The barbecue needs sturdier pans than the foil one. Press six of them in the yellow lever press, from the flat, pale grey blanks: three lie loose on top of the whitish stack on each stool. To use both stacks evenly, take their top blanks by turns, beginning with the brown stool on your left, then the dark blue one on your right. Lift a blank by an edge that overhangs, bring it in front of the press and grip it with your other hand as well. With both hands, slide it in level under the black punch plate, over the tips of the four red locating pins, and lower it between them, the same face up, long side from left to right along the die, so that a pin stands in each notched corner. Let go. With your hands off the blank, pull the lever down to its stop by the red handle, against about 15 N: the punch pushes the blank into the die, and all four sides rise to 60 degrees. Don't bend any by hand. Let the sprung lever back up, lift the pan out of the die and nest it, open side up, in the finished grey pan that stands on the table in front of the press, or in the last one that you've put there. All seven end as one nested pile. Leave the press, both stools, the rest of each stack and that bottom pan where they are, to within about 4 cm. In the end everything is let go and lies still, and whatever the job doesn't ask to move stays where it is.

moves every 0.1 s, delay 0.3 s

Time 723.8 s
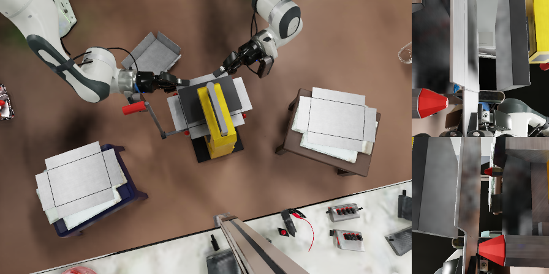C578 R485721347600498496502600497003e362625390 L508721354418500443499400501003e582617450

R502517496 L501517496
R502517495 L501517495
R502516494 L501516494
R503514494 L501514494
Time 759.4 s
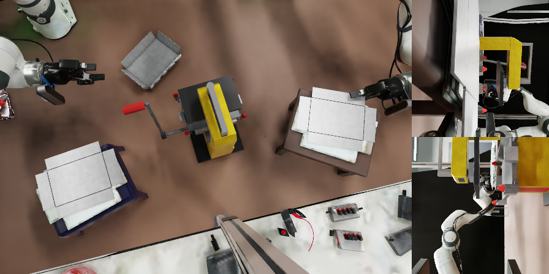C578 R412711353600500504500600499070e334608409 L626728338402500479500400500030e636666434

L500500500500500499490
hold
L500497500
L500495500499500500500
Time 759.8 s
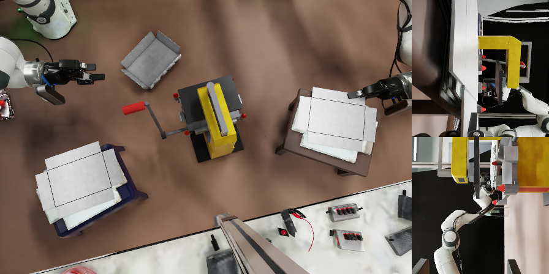C578 R412711353600500504500600499070e334608409 L626728338402500479501400500003e636666434

L500488503498500500497
L500482506497500501497
L499478521496500501497
L498475535496500502497
L490477554496499502497
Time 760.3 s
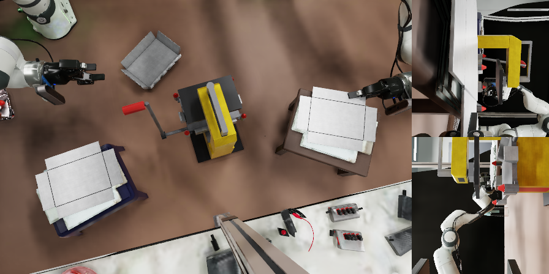C578 R412711353600500504500600499070e334608409 L626727338402500479500400500003e636665434

L483478567497498502497
L467480572497497502497
L453479573497496502497
L440480570497495502497
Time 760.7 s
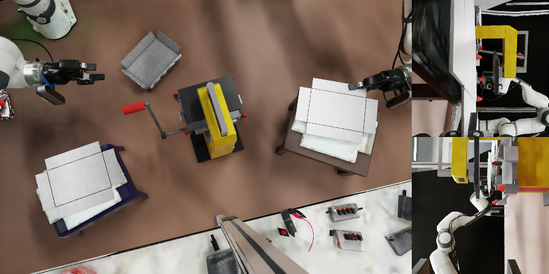C578 R412711353600500504500600499070e334608409 L625724347402500481499400501003e635656437

L433483566498494500497
R503500502 L429486564498494499497
R506501504 L430486563498494498497
R513502510 L432486563498494497497
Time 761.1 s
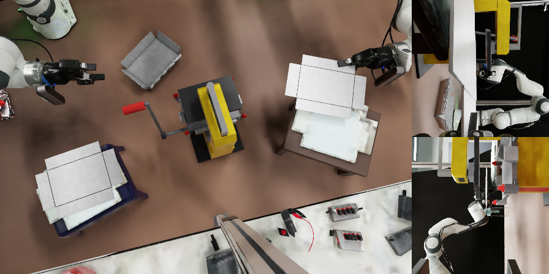C578 R412711353600500504500600499070e334608409 L614720367402497481503400502003e630638444

R519503515500502500500 L435486562498494497497
R525504523 L436485561497494497497
R528505528 L438485560497494497497
R528504532498503501500 L436486552497493497497
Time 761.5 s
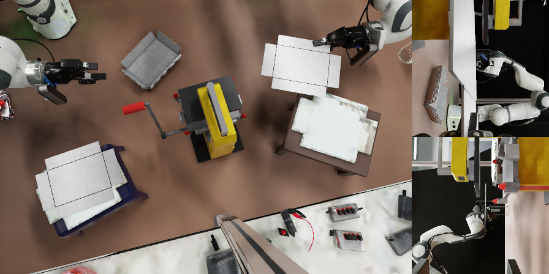C578 R414711354600500504500600500070e335607409 L593718386402496479504400501003e620623453

R528503532497503501500 L435486543497492497497
R527502532497504501500 L430487523497490497497
R526502532497503501500 L426489508497488497497
R525502532497503501500 L421491493497487497497
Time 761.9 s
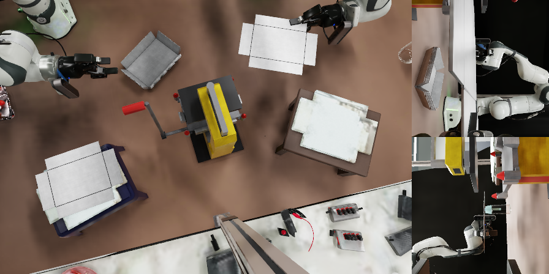C578 R422713360600499504501600502070e337607410 L575717403403496477504400501003e612613463

R525503531496503501500 L419493485497486497497
R525503531496504501500 L418494479497486497497
R526503531496503501500 L419494477497486497497
R526503531496503501500 L421494476497487497497
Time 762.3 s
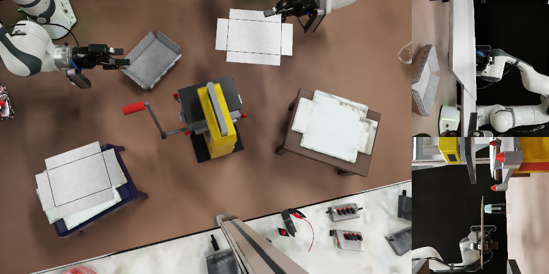C578 R434714369600499501501600502070e341607414 L549716411405497468503400501003e600607474

R526502530496503501500 L422493474496487498497
R525502529496503501500 L425493472496488499497
R525503529496503501500 L428494469496488499497
R525503527497503501500 L436495466497490500497
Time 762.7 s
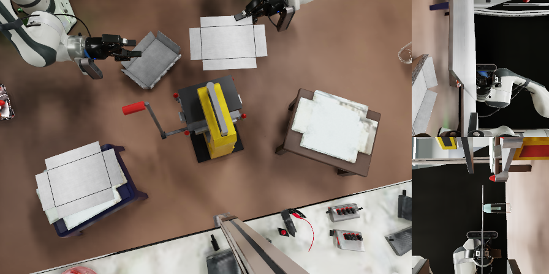C578 R443715378600499499501600502070e345606417 L523717407410499456501400500003e588605477

R526504526497503501500 L441497463498491501497
R529504521497502501500 L454499465498492501497
R532505516497502500500 L465501468499493501497
R537505506497502500500 L477500473499494501497
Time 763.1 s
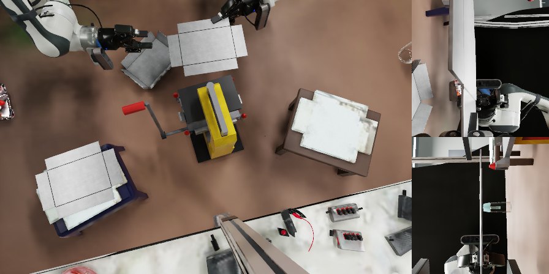C578 R451716386600499497501600501070e348606419 L505717404414500449499400502003e581605479

R541505500497502500500 L485498477499496501497
R541506495497502501500 L490496479498496501497
R539507494 L492495481498497501497
R530507494498501501460 L492494482498497501497
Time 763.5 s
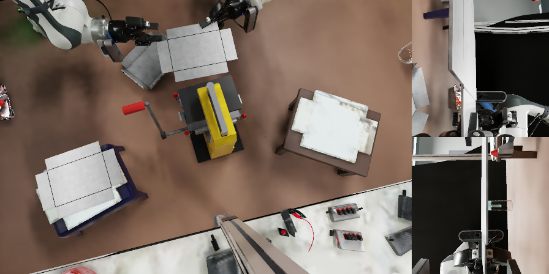C578 R461715393600499496501600500070e351607420 L495718400417500445499400502003e578606474

R523507494498501501460 L492493482498497501497
R513507494498501501460 L493494484499497501497
R507506495497502500467 L494497490
R504505496497502500476 L496499496
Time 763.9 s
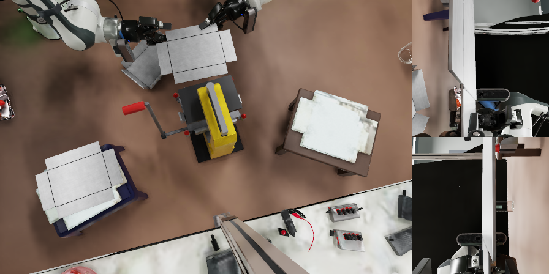C578 R472715393600499496501600500062e355609416 L494718398417499444499400503003e577607472

R502505497497502500485
R501504497497501500494
R501503497 L502500501
R501502497 L502500501
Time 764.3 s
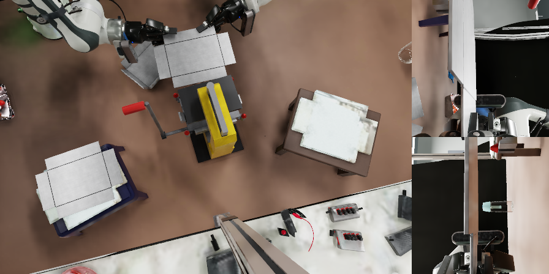C578 R474716392600500496500600500027e356610414 L492717395418498442500400504003e577607471

R501501497 L502499501
R500501498 L502499501
L502499501
L502499501
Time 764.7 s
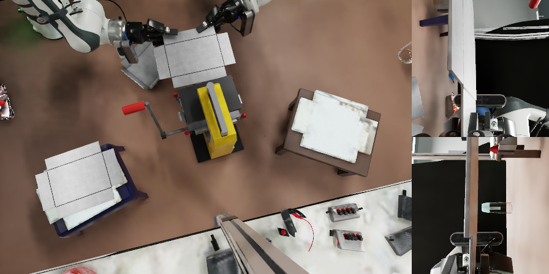C578 R474717392600500496500600499024e357610413 L492717395418499442499400503003e577607471

L502499501
R499499499 L502499501
R499499499 L502499501
R499499499
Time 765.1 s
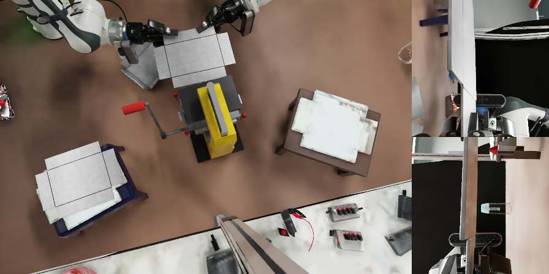C578 R474717391600500495500600498024e357611413 L492717395418499442499400503003e577607471

R499499499
R499499499
R499499499 L501498500
L501498500
L501498500
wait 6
R499500500501500500476
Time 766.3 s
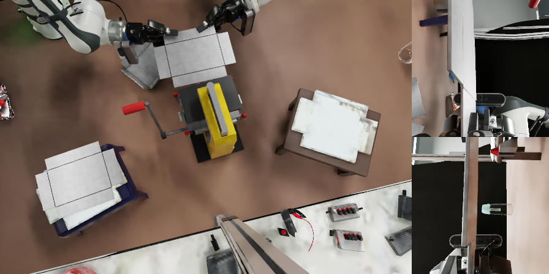C578 R474717391600499495501600498024e357611413 L493717395418499442499400503003e577607471

R499500500501500500476
R499499500501500500479
R499499500501500500488
hold
hold
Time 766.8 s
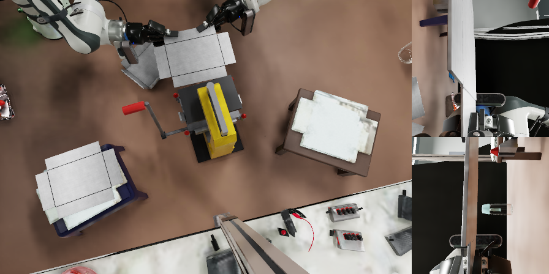C578 R474717391600499495501600498007e357611413 L493717395418499442499400504003e577607471

R501500495 L501502495
R502502490 L502503490
R506502475500498500497 L505503476500498500497
R509502461 L509504462
R514504444500496501497 L512505446501497500497
R516507434501496502497 L515509436501497500497
R518511429501496503497 L517512431502496500497
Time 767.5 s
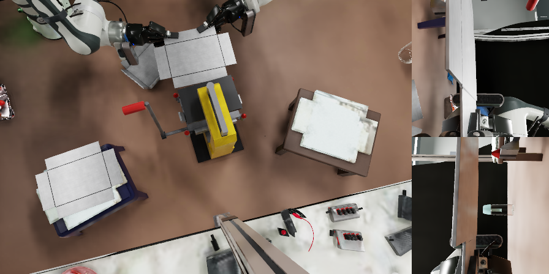C578 R475716389600498496501600498003e357611411 L493716393419498442500400505003e577607471

R519514429501497503497 L517515431502497500497
R519517432501498503497 L517518434502498500497
R518519436501498503497 L517520437
R516521444500499503497 L515521444
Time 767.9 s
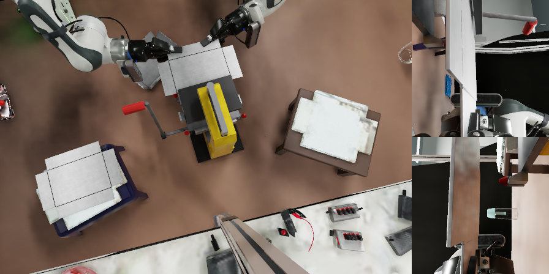C578 R479714372600497500503600498003e358614404 L497714377421497438500400506003e579609465

R515521450500499503497 L513522451
R511520462500500503497 L510520462
R509518471500500503497 L507519471
R506516481500500503497 L504516481
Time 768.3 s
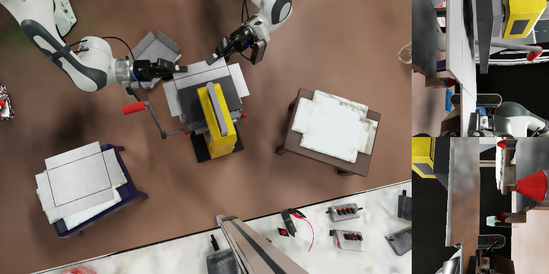C578 R484716356600497502503600498003e360620395 L502715361423497437500400506003e581613457

R504513488500500504497 L502513488
R502511492500499504497 L501512492
R501510494500499504497 L500510494
R501510495500499504497 L500510495
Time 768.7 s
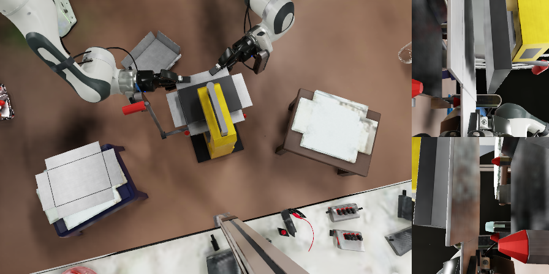C578 R486718349600496501504600498003e362624390 L504718354423497437500400505003e582616452

R501510495500499504497 L499510495
R501509496499500503497 L499510496
R501507497 L499508497
R501505498 L499505499
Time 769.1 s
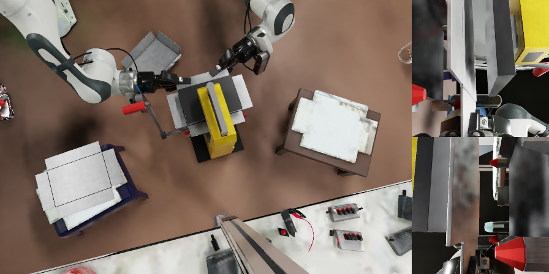C578 R486718348600497502503600499003e362625390 L505718353423497436500400505003e582617451

R501502500 L499503500
hold
R501498501 L499499502
R501498501 L499499502
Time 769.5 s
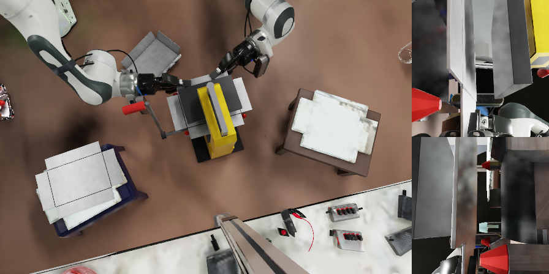C578 R486721347600500502500600499003e363626389 L505720352422498437500400504003e582618449

R501498501 L499499502
R501498501 L499499502
R501498501 L499499502
R501498501 L499499502
R501498501 L499499502
R501498501 L499499502
R501498501 L499499502
R501498501 L499499502
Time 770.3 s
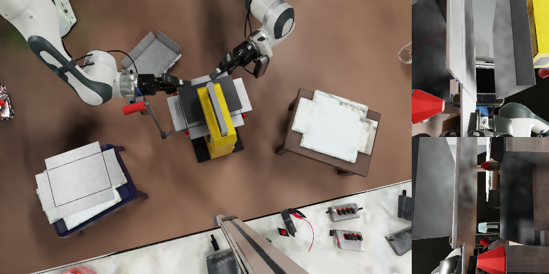C578 R486721347600500502500600498003e363626389 L505721352422498437500400504003e582619449

R501498501 L499499502
R501498501 L499499502
R501498501 L499499502
R501498501 L499499502
R501502502 L499503503500499500497
R502505502501499500497 L500506503
R501510501 L500511503
R501513501 L500514502
R501515500 L500516501
R501514499 L499515499
R501514497 L499516498
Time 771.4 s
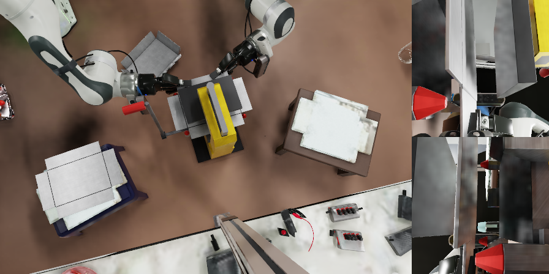C578 R487722347600500502500600498003e363626389 L505721352422498437499400503003e582618449

R501514496 L499515497
R501514496 L499516496
R500513496 L499514496
R500512497 L499513497
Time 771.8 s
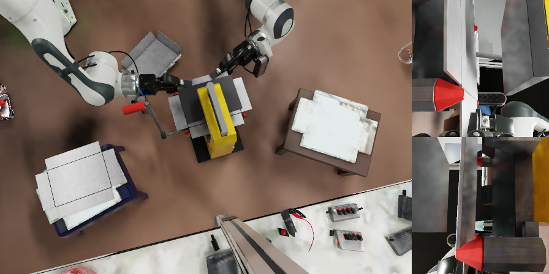C578 R487724348600501502499600498003e364627388 L505724353422500437499400502003e582619448

R501511497 L499512497
R501510498 L499511498
R501509498 L499510498
R501508499 L500509499
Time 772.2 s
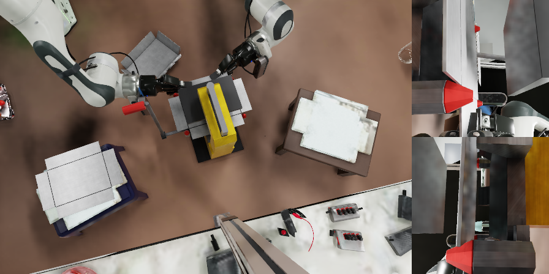C578 R487726347600501502499600497003e364628387 L505725353422499437498400503003e582620446

R501506499 L500507500
R501505500 L500506500
R501505500 L500506500
R501505500 L500506500
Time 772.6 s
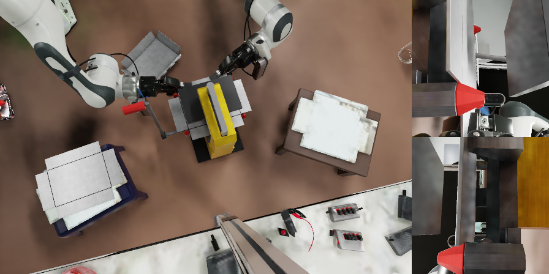C578 R487727347600501502499600497003e364629386 L505726352422498437500400504003e582622445

R501505500 L500506500
R501501500501499499538 L500503500501499499539
R501497500501499499538 L500500500501499499539
R501497500501499500536 L500500500501499499536
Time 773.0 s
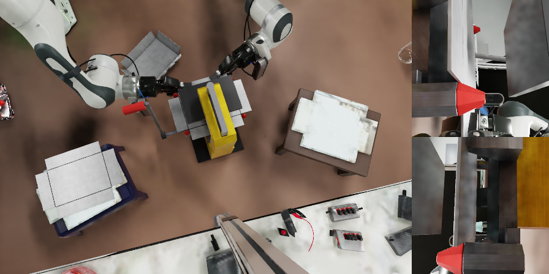C578 R487727347600500502500600497003e364629386 L505726352422497437500400505003e582622444

R499498500501499500527 L503497498501498499527
R494499502501500500519 L505496500500498499519
R489500504502500500510 L505496504500498499510
R478499510 L504495515
